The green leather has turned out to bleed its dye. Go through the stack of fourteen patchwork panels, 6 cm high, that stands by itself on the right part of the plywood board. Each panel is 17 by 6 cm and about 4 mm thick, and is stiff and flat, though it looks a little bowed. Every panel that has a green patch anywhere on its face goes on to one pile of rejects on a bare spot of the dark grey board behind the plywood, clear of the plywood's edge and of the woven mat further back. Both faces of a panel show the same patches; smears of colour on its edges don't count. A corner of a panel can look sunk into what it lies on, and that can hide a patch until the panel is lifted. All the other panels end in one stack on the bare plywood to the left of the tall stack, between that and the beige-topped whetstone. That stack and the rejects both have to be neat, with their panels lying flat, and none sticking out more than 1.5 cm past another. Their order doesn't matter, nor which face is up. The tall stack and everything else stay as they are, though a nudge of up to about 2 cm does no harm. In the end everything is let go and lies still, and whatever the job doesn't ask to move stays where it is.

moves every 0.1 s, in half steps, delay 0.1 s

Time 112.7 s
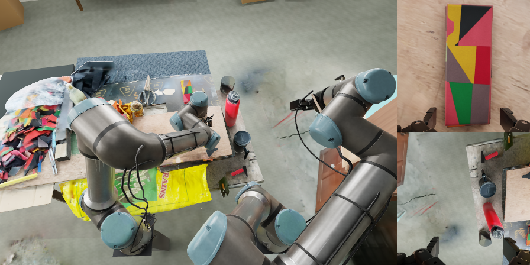C559 R596658366499589546400499499087 L500758393500600499589500546077

L499498502500500500479
L500498500500500500493
L500488500500500500493
L500480500500500500493
L500466500
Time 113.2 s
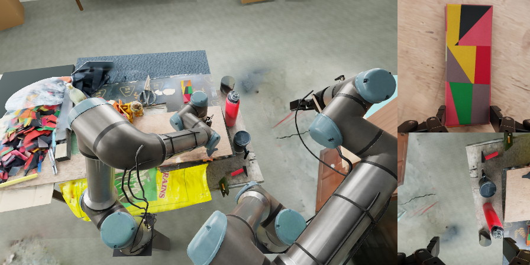C559 R596658366499589546400499499087 L500758393500600499589501545063

L500452500
L500456500
L500462500
L500474500
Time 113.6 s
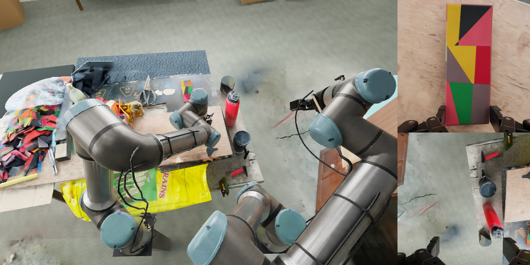C559 R596658366499589546400499499087 L500753393500600499589501545063

L500482500
L500490500
L500494500
L500496500
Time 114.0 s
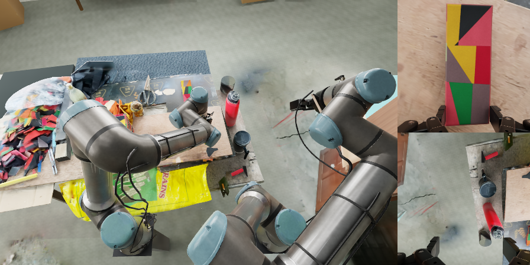C559 R596658366499589546400499499087 L500751393500600499589501545063

L502496501
hold
hold
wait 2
L496492513500500500467
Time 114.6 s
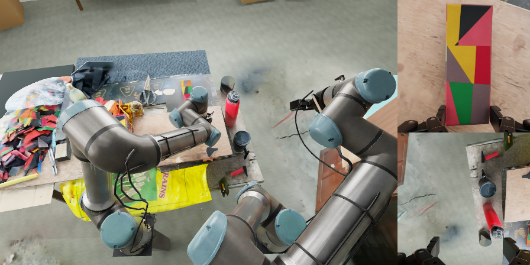C559 R596658366499589546400499499087 L500751393500600500589500546063

L493482529
L482478576500506500490
L470478619500512500490
L459484661500520500490
